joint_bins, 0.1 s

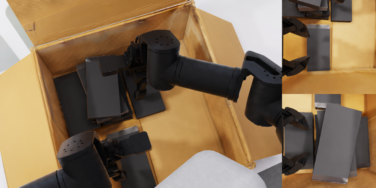R joints -56 -19 73 -70 3 49 60, 506 -75 35, 2 21 -98, 99 -12 -1, 74. L joints -56 38 -87 -129 20 79 -35, 286 55 78, -3 -21 -98, -99 11 0, 60. Camera 148 47 1132, 28 -12 -95, -40 -92 0

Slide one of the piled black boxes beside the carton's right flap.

128 127 128 127 128 128 128 165 128 128 128 128 128 128 128 165
